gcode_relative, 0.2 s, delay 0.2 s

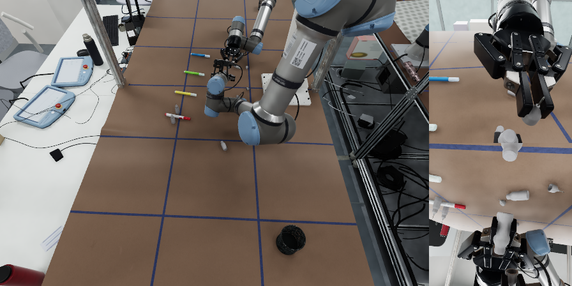R 339 9 174, 17 95 -26, -98 14 -13, 15. L 360 11 110, -16 -86 -49, -98 19 0, 20. Camera 383 1114 1006, 2 -57 -82, -100 -3 0

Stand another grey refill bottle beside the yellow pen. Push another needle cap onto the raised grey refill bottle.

T1 G91 G1 X0.2 Y0.0 Z-0.3 A-0.1 B0.2 C0.0 S0.0
T2 G91 G1 X-0.4 Y-1.4 Z1.3 A0.0 B0.0 C0.0 S0.0
